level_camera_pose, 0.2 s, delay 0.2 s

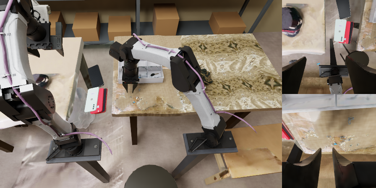R -45 722 504, -4 100 1, 100 4 -2, 23. L -340 473 498, -5 88 47, 100 1 8, 87. Camera 777, 1 83 55, 100 -1 0
R489681376496600501600504498023 L415618375495588547600501508087

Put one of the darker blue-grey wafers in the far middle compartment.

R490687375501600499600499497023
